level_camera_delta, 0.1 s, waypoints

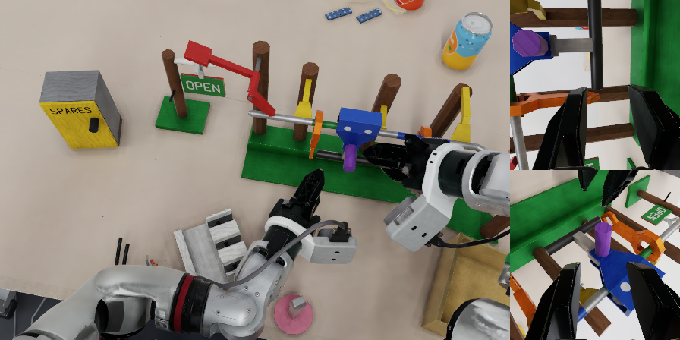R 155 488 266, -53 68 51, -73 -67 13, 34. L 88 569 276, 48 17 86, -3 98 -17, 30. Camera 662, 0 89 46, 100 0 0

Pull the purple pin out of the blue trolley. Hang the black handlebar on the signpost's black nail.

R500500500500500501499 L499496503502499500501
